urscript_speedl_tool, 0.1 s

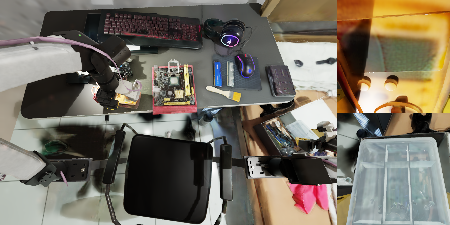R 697 671 85, -28 80 53, 91 4 41, 92. L -195 494 216, -3 100 -4, -18 -4 -98, 74. Camera 547, 1 96 29, 100 -1 0

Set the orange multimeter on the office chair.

speedl(in_tool([-0.039, 0.012, 0.048, -0.01, -0.01, -0.02]), a=5) # right
rq_move(114) # right
speedl(in_tool([0.000, -0.005, 0.019, 0.00, 0.00, 0.07]), a=5) # left
rq_move(164) # left
